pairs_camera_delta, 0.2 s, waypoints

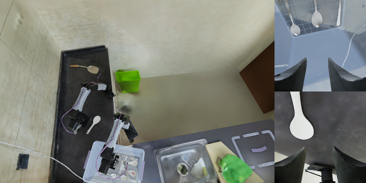R -455 247 1310, -1 42 91, -89 -42 18, 49. L -225 515 1062, -4 61 79, -30 75 -59, 39. Camera 1363, 0 -46 -89

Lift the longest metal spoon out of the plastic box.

R: position x=+16 y=+39 z=+3 rotation rx=-0.9 ry=-0.5 rz=-3.4 grip=-1 | L: position x=+22 y=+50 z=+49 rotation rx=+2.7 ry=+2.6 rz=-6.4 grip=+1
